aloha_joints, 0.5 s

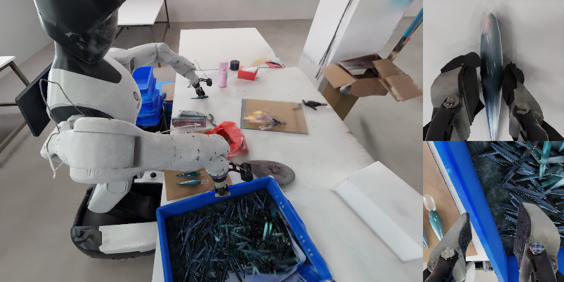R joints 51 -58 -67 -100 59 28 37, 450 -268 192, 17 -1 -99, -2 -100 0, 40. L joints 5 -32 63 -39 -34 -28 -16, 393 681 16, 34 8 -94, 5 -100 -6, 19. Camera 378 -634 885, 5 68 -73, 100 -7 0
[0.079, -0.562, 1.107, -0.684, -0.597, -0.488, -0.284, 0.15, 0.884, -1.012, -1.166, -1.739, 1.033, 0.486, 0.641, 0.33]

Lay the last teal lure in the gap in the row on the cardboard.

[-0.023, -0.521, 1.130, -0.758, -0.551, -0.464, -0.316, 0.00, 0.884, -1.012, -1.166, -1.739, 1.033, 0.486, 0.641, 0.34]
